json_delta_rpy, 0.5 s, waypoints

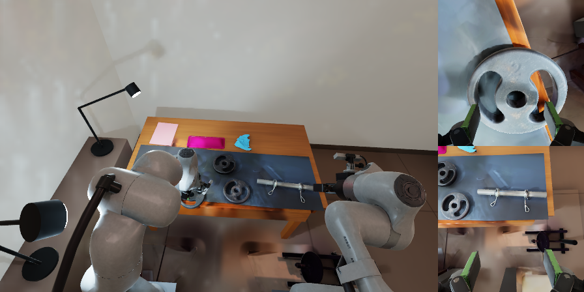R 353 -354 405, 51 2 -86, 2 -100 -2, 87. L 499 195 39, -1 0 -100, -93 37 1, 88. Camera -64 44 1097, 65 2 -76, 6 -100 3

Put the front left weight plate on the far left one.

{"left": {"position": {"x": -1.3, "y": 3.0, "z": -0.8}, "rotation": {"roll": 0.1, "pitch": -0.2, "yaw": -0.6}, "grip": 0.99}}
